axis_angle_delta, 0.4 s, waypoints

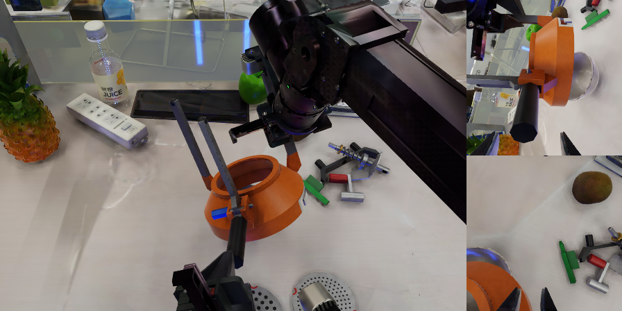R 469 -104 191, 45 4 -89, 32 -94 12, 14. L 236 -29 221, 93 -12 -34, -36 -35 -87, 41. Camera 71 -26 604, 65 -1 -76, -1 -100 0

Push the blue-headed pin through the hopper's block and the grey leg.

right position: 0.2 -0.2 -0.1; rotation: -0.95 -0.26 0.14 0.6; gripper: 0.0
left position: 0.0 0.0 -0.1; rotation: 0.45 0.58 -0.68 0.2; gripper: 4.3
